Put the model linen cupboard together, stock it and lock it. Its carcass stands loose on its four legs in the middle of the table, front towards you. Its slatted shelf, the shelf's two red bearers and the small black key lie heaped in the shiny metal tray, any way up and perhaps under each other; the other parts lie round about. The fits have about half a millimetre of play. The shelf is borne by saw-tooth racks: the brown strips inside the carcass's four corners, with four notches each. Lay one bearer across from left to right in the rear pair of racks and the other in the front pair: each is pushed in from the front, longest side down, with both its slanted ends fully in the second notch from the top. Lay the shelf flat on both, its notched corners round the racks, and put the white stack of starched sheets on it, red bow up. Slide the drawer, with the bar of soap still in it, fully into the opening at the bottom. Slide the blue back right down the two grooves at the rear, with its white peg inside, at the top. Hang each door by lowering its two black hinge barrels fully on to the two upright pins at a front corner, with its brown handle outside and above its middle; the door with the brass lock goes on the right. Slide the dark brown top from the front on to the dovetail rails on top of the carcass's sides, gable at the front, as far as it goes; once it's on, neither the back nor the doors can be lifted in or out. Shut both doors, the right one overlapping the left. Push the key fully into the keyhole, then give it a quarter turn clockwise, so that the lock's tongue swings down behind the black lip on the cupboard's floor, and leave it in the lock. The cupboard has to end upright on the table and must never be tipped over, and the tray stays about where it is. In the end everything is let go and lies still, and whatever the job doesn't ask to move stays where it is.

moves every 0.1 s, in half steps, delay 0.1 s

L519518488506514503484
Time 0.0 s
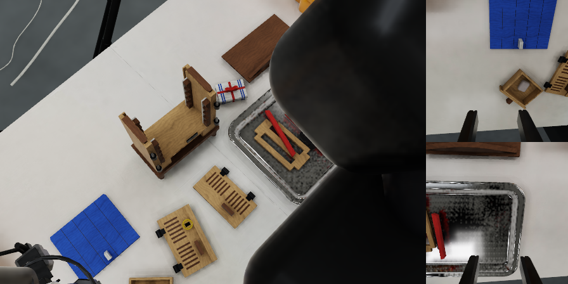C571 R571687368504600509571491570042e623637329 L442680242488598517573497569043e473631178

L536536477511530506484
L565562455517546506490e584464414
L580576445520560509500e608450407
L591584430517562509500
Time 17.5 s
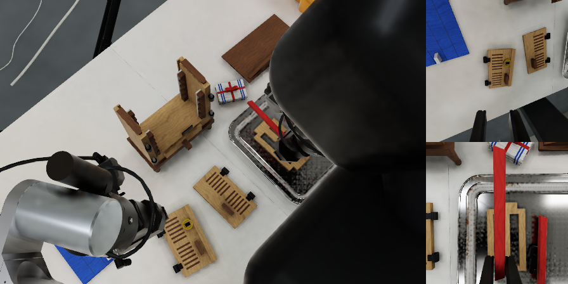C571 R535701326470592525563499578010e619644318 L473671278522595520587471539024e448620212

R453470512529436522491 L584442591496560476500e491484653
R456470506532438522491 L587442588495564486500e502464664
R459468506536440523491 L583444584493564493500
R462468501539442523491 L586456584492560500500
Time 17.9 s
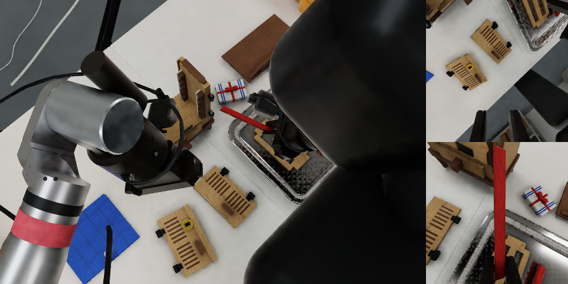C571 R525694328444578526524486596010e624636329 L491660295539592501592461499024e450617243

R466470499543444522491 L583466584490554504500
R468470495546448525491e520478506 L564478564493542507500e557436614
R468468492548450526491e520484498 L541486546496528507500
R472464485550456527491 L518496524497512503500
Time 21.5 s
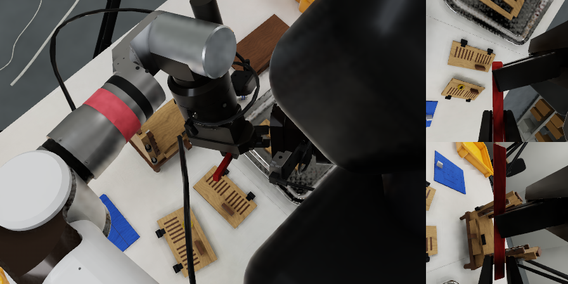C571 R511670314404524514486415551016e633633319 L508666305534593485589463472011e458602267

hold
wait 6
R524494499 L499498501
R550488500 L499496501
R556502538496516493500 L488486514507504499491
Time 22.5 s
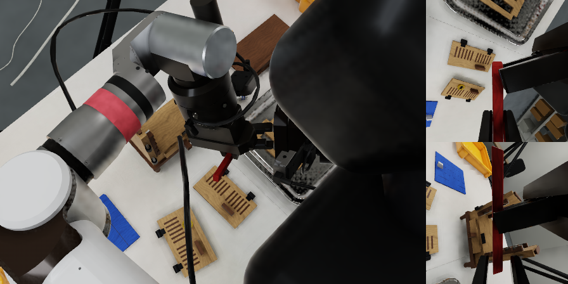C571 R515669314404524513486415551022e636630318 L508666305534593486589463472011e458601267

R549516575490532487500 L478476526514510497491
R531514573493532490500 L452462554531518498491
R517512553496524493500 L433454578544526497491
R507506527497512497500 L410464589551530501491
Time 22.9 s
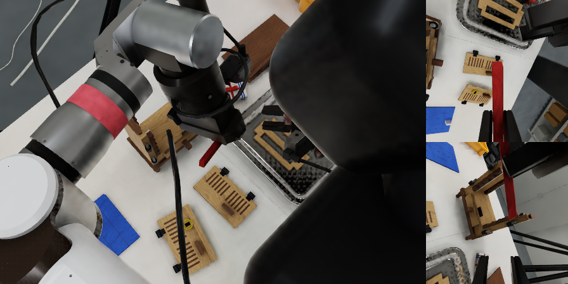C571 R522672326410531529490419557022e640626316 L501660313535594497584467457011e456599266

R500498508 L401482590554534507491
R499496501 L401516576546532511491
R497496500 L410544562539526512491
L447576531520512509491
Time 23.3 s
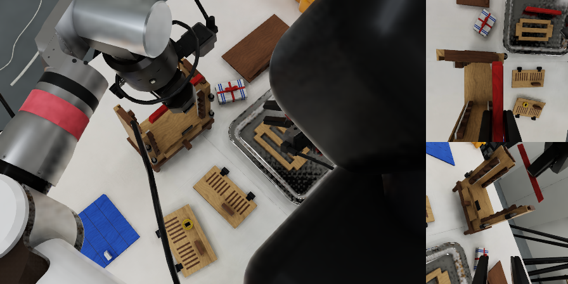C571 R523673328411532532491419558022e640626316 L480661332532591525569496428011e452599261

L479594507506500503491
L500584497500496500491e513552499
L499564496497494500491e513544499
L501544501499492499491
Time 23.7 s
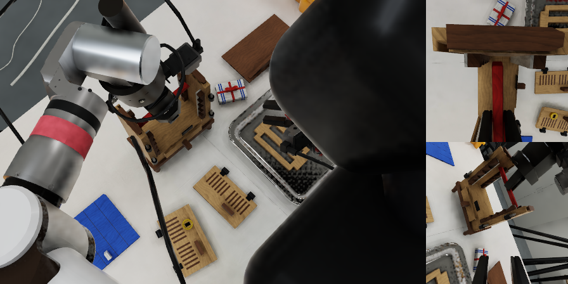C571 R523672328411532532492419558022e640626316 L476675333529591528571499429011e453606260

L500540503500490500491
L500524500500494500491
L503512497
hold
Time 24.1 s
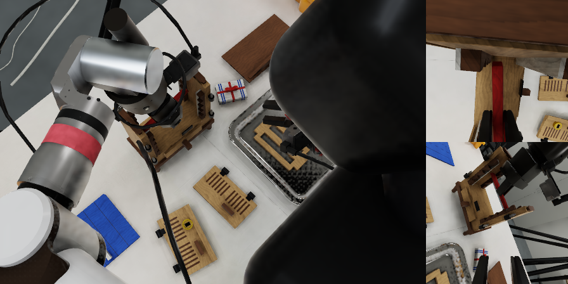C571 R523672328411532532492419558022e640626316 L475681334528591530574499433011e454610260

hold
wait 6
L496500504
L493498507499498499491
L490496510
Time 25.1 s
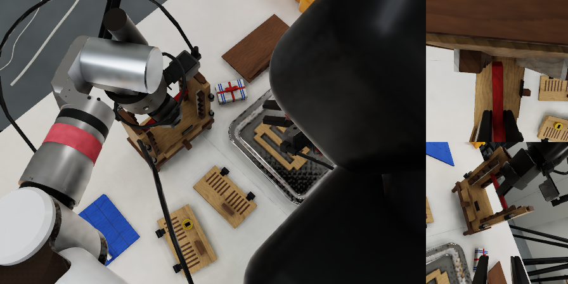C571 R523672328411532532492419558022e640626316 L475682334529591529574498433011e455610260

L488494511499498499491
L494494508
L500494508499502501491
L504496507497504503491
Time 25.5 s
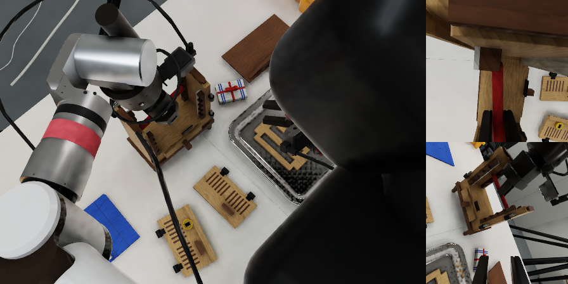C571 R523672328411532532492419558022e640626316 L474681335529591528575497434011e456610262

L503498506496502504491
L500498506497508503491
L497496508500514500491
L498498507503510497491
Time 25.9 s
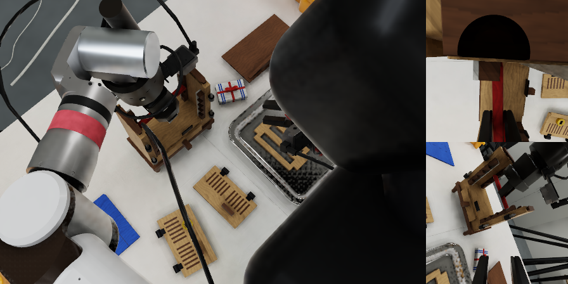C571 R523672328411532532492419558022e640626316 L474681336529593525571497430011e458609264

L500500506504502496491
L498500504506500494491
L498500504506500494491
L497498506503504497491
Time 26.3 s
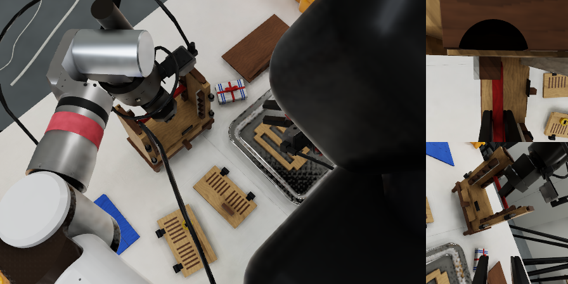C571 R523672328411532532492419558022e640626316 L474682337532591526569496428011e458610264

L494498506500506503491
L496498504
L496498504
L497498503
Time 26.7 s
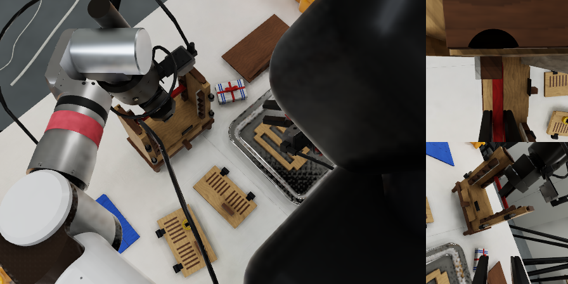C571 R523672328411532532492419558022e640626316 L473682337533591525567496426011e458610265

L497498503
L497498503
L497498503
hold
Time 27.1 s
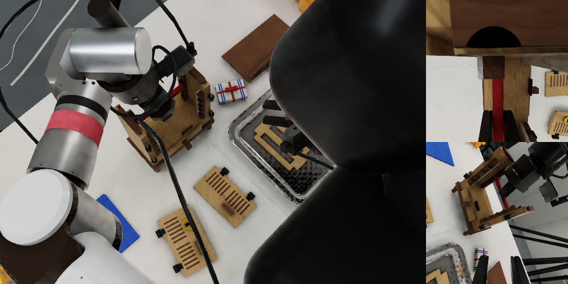C571 R523672328411532532492419558022e640626316 L473682337532591525567497426010e459610265

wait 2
L500498500500500500514
L500498500500500500507
L500498500500500500505
hold
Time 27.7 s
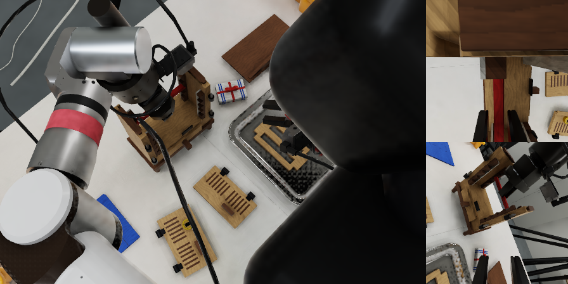C571 R523672328411532532492419558022e640626316 L473681338532591525567497426019e459609265

hold
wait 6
L497500503
L496502507
L496502510
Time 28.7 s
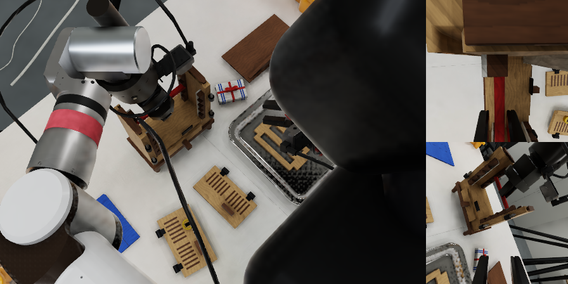C571 R523672328411532532492419558022e640626316 L472682338532591525567497426018e459610265

L498500510
L500498506
L498498504
L498498504
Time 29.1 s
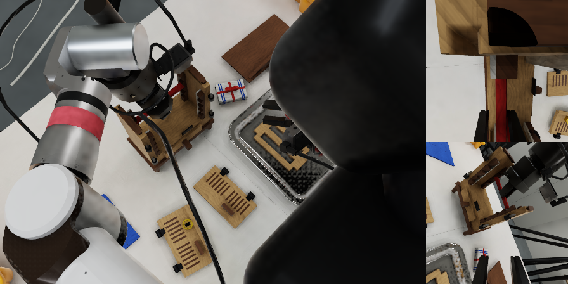C571 R523672328411532532492419558022e640626316 L472682338532591525567496426018e460610266

L498498504
L498498504
L498498504
L498498504
L498498504
R507508504486506494500 L503496500
R514518509473514490500 L507496496
R524526513459522484500 L506474494500500500507
R529534516450528479500 L502454496500500500507
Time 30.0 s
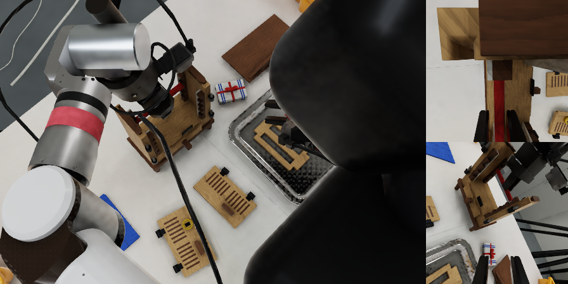C571 R526676329417545534493432573022e639625320 L473680338532591525567496426020e458608265

R529536516448534478500 L500414494500498500505
R531536518447536476500 L500390489500496500500
R534536515450540476500 L490412446496470501500
R535532519455544476500 L478448402489444503500
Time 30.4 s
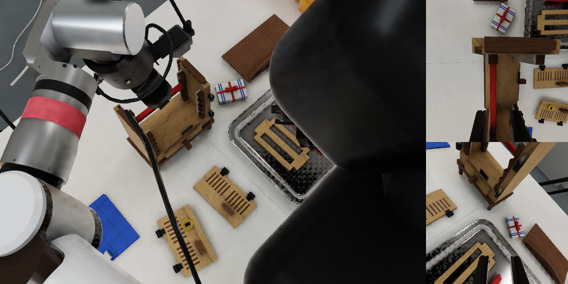C571 R533685333437571531507466594022e636624327 L473662334529592527575495434025e452602258

R542534507457548478500 L470486371486436503500e439498387
R548532504459550478500 L469498369487432504500e452506383
R565536487464554477500 L472512366489430503500
R575534478468558475500e504528446 L472516369491432503500
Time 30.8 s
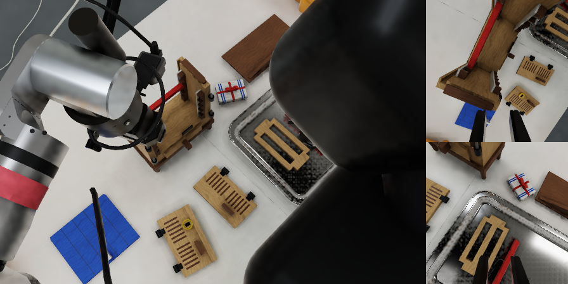C571 R544692333461588526539490592022e634628326 L466660308513595529598493480025e442599237

R589536459469558474500e513522432 L472528366491432503500
R593534455472556477500 L472534369493432504500
R574526462481542483500 L473542371496432504500
R557518473488530487500 L474546372497434503500
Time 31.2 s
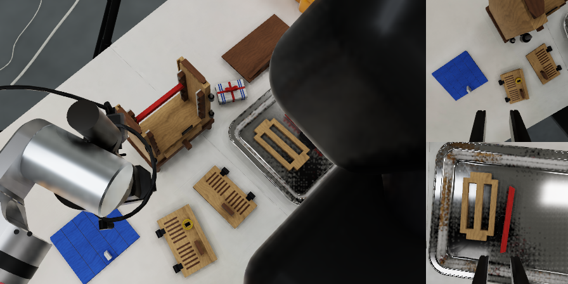C571 R559698325483597519567497575022e636631317 L461665285497596528597495525025e439596216

R529510486493514493500 L477550375497436503500e522478393
R511504497 L478552379497438503500e526474406
L486542408499456501500
L490530432499470501500
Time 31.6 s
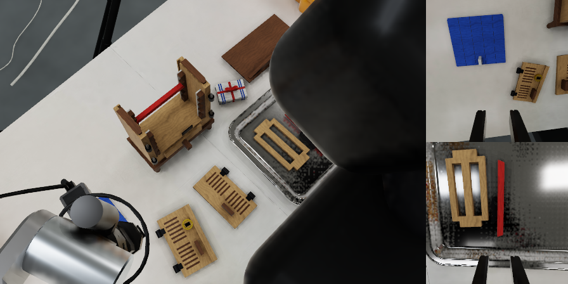C571 R564700323488598516573498568022e637630313 L456674262483596524576497565025e443591197

L498516466499486501500
L503506486
L504502496
L503502497
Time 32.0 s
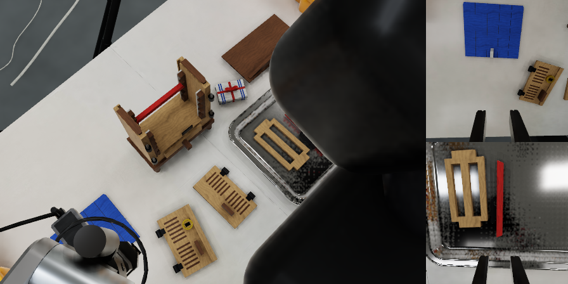C571 R565700323489598516573498568022e637630313 L455677256480595522570498572025e444588193

L503502497
L503502497
L503502497
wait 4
R496526504
R490552510503500500500
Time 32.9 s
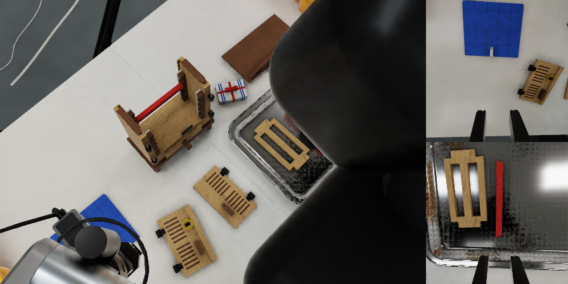C571 R565701323489598516573497568022e637631313 L455677256480596521570498572025e444588193

R486558508
R487552507
R489538505
R493526504
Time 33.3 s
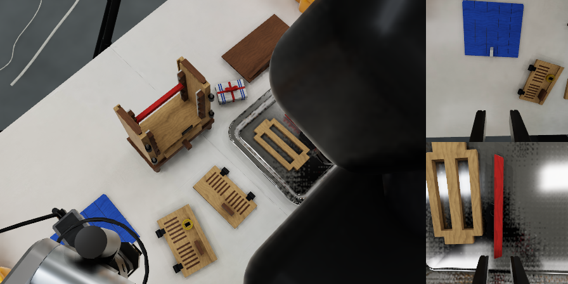C571 R563711325489598517573496568022e634634313 L455677256480596521570498572025e444588193

R493518501
R494516500
R493516501
R493516501
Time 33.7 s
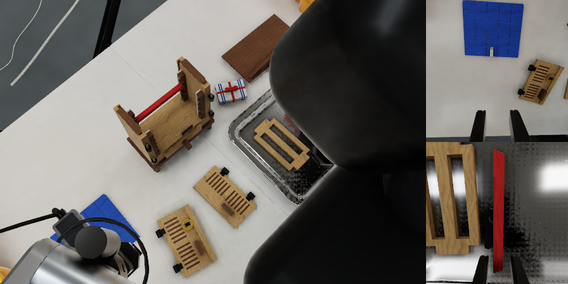C571 R562715326489598517573496568022e632635313 L455677256480596521570498572025e444588193

R496508498499500501479
R497502497499500501479
R499500499501500501490
R499500499501500501491
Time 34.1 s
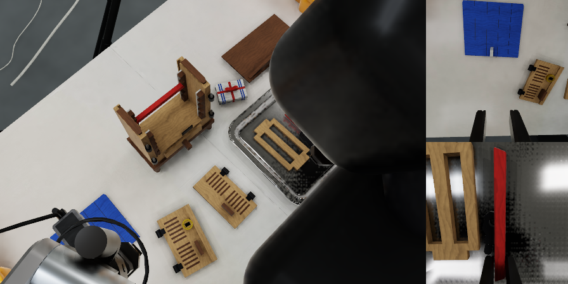C571 R562717327489598517573496568010e632636313 L455677256480596521570498572025e444588193

R499500496500500500491
R499500496499500501491
hold
hold
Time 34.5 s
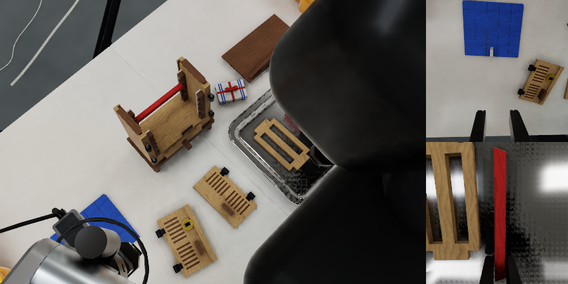C571 R561717326488598517573497568010e632636312 L455677256480596521570498572025e444588193

hold
hold
R499472501 L517494520496510496500
R499446501 L533486537490522493500
R484430512514488506491 L555472572487538490500
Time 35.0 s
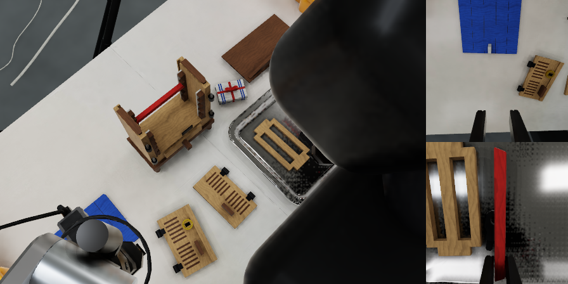C571 R561712326488598517573497568010e633635313 L459676258485597518575499566025e443592199

R471426525529478513491 L570464588485548487500
R460442525538470519491 L580460604486554483500
R454462525542464521491 L580460604486554480500
R453466512543460519491 L583460601488554479500
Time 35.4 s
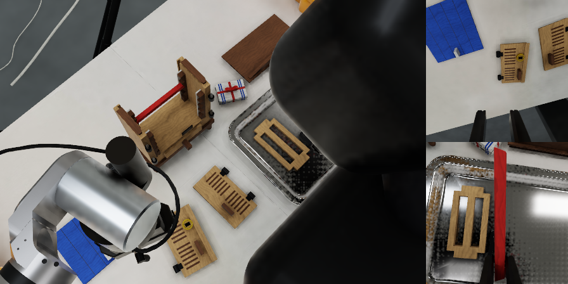C571 R554700332473590536562487578010e636632313 L472670273500600510592496540025e441602218

R453462503543458519491 L586460598488554479500
R452458488542456518491 L586458598491554476500
R454456481544454516491 L584458597491554473500
R450454471541452516491 L580462592492550474500e558476624
